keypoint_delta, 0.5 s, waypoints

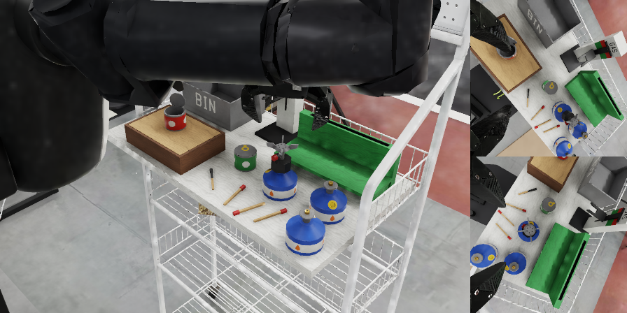R 94 493 796, 9 95 30, 96 0 -27, 94. L -111 486 957, 39 92 2, 17 -5 -98, 94. Camera 720, 0 57 82, 100 0 0

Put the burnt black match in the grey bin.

R498501500499500499499500499 L506502505497507513491496512
